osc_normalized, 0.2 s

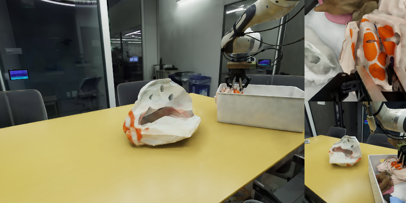R 645 -324 122, 0 0 -100, 79 62 0, 32. Camera 2 537 343, 86 -43 -26, -45 -89 -3

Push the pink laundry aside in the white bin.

[0.000, 0.000, 0.000, 0.000, 0.000, 0.000, -0.67]
